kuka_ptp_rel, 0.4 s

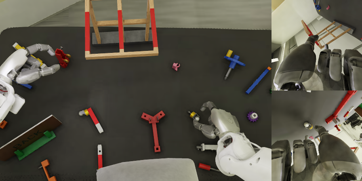R joints 86 -63 -39 115 -76 -42 -36, 405 -191 46, 30 45 -84, -83 56 0, 40, tips -51 -67 199, -50 -116 199, -28 -73 99, -8 -77 94, 10 -85 84. L joints 96 -84 -11 102 -37 1 -5, 501 283 284, 27 -82 -50, 87 43 -24, 40, tips -51 69 196, -51 119 194, -28 77 99, -7 79 94, 11 85 83. Camera 170 35 1015, 32 1 -95, 2 -100 0

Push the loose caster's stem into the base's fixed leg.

R: PTP_REL {A1 -1.74, A2 2.42, A3 0.19, A4 -2.86, A5 0.40, A6 -0.96, A7 1.95}
R: GRIP(39.8)
L: GRIP(39.8)
